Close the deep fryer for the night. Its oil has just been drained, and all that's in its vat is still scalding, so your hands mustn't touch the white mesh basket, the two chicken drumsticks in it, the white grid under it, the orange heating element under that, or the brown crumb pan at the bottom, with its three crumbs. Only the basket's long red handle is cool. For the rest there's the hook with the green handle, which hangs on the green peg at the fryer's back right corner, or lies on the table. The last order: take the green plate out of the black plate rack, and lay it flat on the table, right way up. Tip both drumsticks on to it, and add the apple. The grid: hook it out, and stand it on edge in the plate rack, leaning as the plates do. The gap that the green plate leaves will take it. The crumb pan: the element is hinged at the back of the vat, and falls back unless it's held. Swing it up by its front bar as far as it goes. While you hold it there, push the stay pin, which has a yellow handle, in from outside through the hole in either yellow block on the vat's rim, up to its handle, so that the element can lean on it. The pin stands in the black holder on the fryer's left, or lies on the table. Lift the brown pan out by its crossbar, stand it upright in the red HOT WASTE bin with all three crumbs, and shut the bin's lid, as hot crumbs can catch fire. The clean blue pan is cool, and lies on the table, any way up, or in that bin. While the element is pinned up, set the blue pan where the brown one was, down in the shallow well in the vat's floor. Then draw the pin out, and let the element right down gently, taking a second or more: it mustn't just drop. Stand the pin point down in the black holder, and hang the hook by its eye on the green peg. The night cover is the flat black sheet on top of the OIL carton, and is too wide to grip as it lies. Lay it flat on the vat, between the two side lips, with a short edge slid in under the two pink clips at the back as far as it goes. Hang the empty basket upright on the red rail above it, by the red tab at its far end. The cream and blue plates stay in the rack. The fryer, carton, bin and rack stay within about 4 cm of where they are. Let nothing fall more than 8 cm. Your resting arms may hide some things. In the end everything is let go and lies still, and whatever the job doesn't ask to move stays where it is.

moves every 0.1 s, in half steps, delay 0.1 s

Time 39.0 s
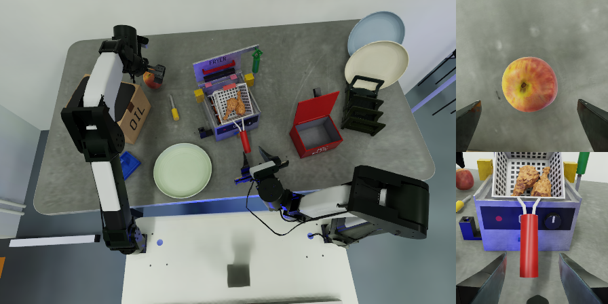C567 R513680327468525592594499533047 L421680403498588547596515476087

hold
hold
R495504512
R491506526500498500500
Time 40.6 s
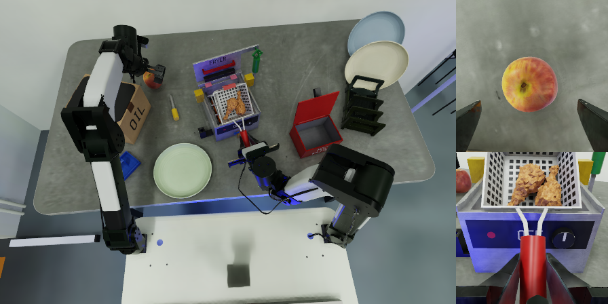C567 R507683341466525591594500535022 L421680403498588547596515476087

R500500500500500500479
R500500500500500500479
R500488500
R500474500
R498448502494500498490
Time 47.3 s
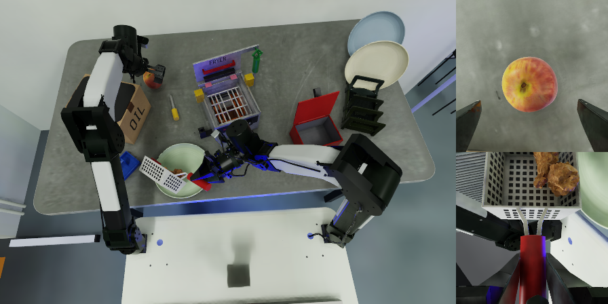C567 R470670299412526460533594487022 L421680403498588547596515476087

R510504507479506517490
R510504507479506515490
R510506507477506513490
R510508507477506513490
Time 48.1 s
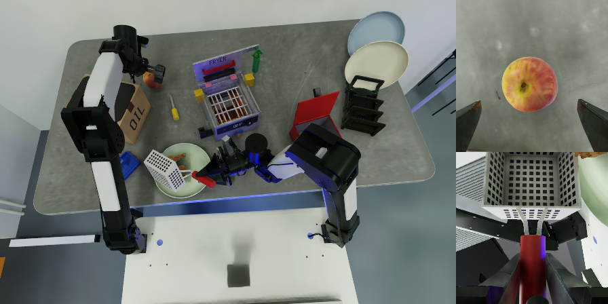C567 R472673301406500465514592463022 L421680403498588547596515476087

R506502502
R504504500
R504506500
R504506500
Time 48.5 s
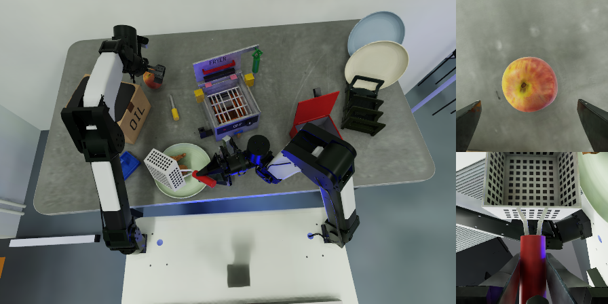C567 R472673301406499465513592462022 L421680403498588547596515476087

R504506500
R504506500
R502506500
R502504502
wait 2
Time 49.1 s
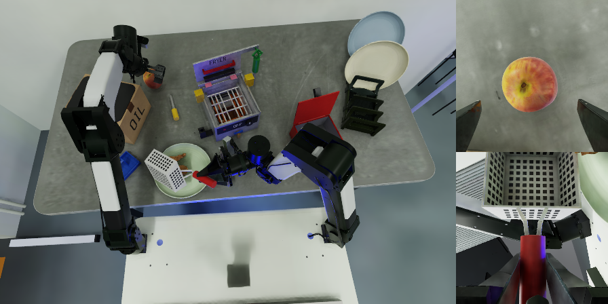C567 R473674301406500466514591461022 L421680403498588547596515476087

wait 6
R504484500 L500512506
R508466500 L499526512
R516438495510496495490 L499546520
R525424489519492489490 L499558526
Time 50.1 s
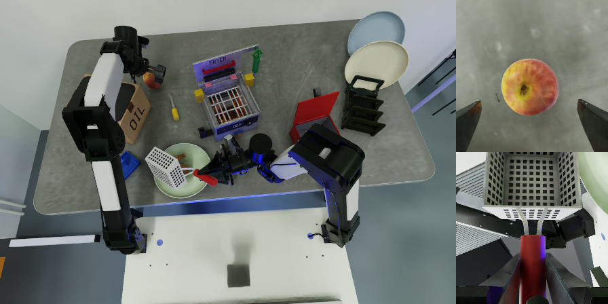C567 R474667302406501466515591462022 L421684405498588547596515476087

R535420480531484480490 L496556530
R542426474540478470490 L496550530
R556432469546478463490 L497538524
R568442466548482459490 L497528518
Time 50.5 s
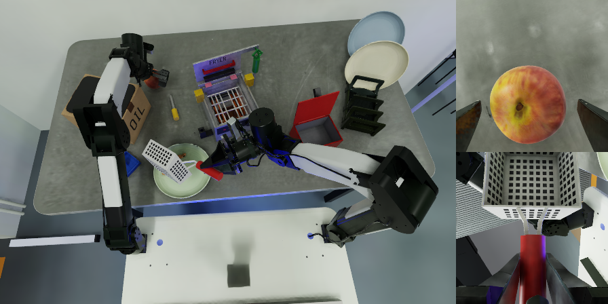C567 R480648300411524461531595489022 L421694409499588547596515475087

R605470488544510462490 L497514510
R636490510544536470490 L498506506
R645488528542552472490 L498504504502500500460
R640478532540556472490 L498504502502500500460
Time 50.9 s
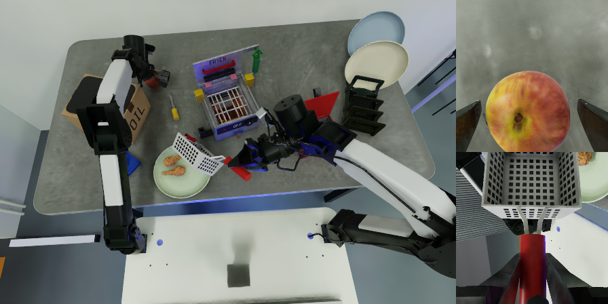C567 R503643301415552490551586507022 L421695411498588548596515475074

R642470532536556470490 L498494500500500500460
R645468530534556468490 L498482500500500500460
R647464530532556466490 L502464498500500500460
R647464528530556464490 L506452496500500500460
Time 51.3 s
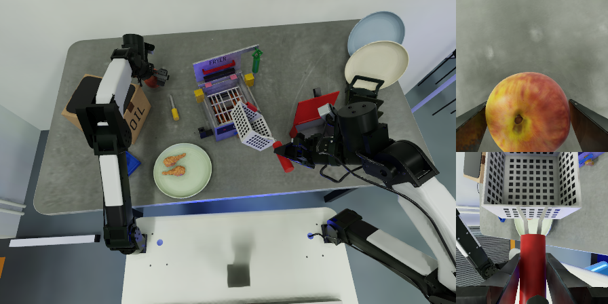C567 R531636309432564535569572502022 L421692411498588548596515475070

R647472528526556459490 L513442491
R649476527524556457490 L519438487
R649488527521556455490 L517452489
R647494526519554455490 L513466491
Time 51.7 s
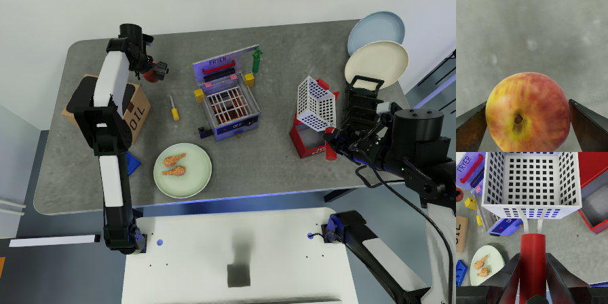C567 R557632315466570563582555483022 L424682409499588548595515474070

R645514526515554455490 L504484494
R643528528513554453490 L498492498
R639546528511554455490 L498496500
R635554530510554457490
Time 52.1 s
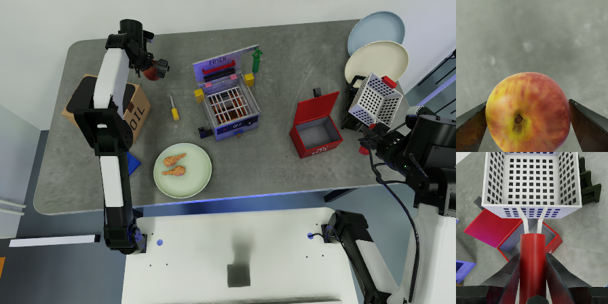C567 R588640320517569570582530451022 L425679408500588548595515474070

R627568529506550460490
R621572527506548460490
R611582526506546464490
R603586524506544466490
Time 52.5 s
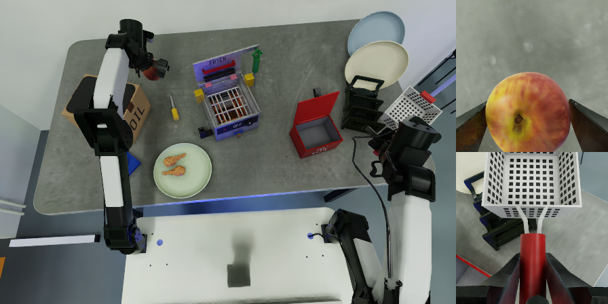C567 R610660324552563558568511427022 L425679408499588548596515475070

R593592523506540470490
R587594521506536472490
R565580518507526478490
R545564517511520483490
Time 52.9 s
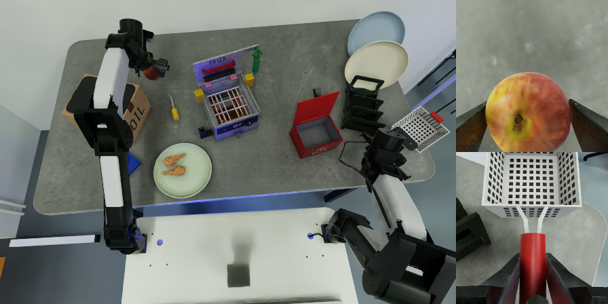C567 R624684326571557542552499414022 L425679409499588548596515475070

R527546516513512487490
R516538509511506491490
R508526508510504493490
R508518506508502494490
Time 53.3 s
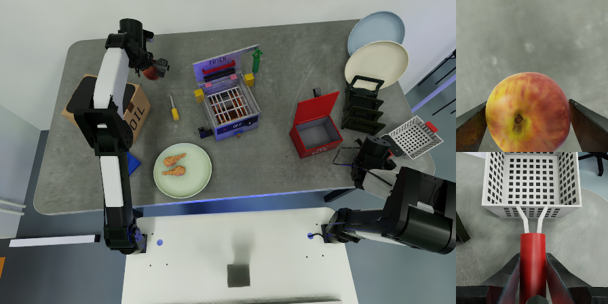C567 R627696327574553540548498413022 L425679409499588548596515475070

R508508506506502494490
R504508502
R500506500
R498504498
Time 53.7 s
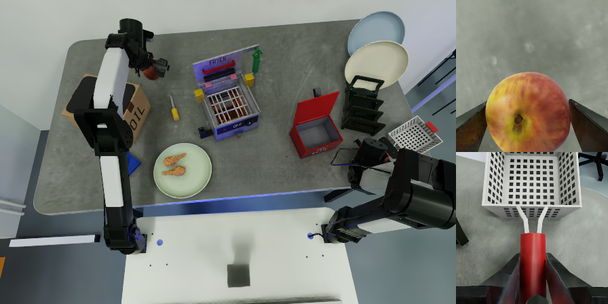C567 R628697328576550541548500412022 L425679409499588548596515475070

R496504496500500502527
R496504496498500502527
R498504498498500502522
R498504498
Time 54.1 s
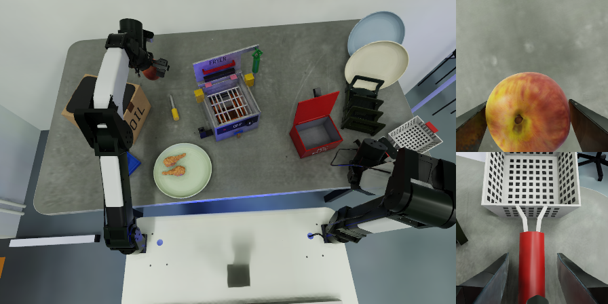C567 R628697328576550541548500412045 L425679409499588548596515475070

R498504498
R498506498
R498506498
R498504498
hold
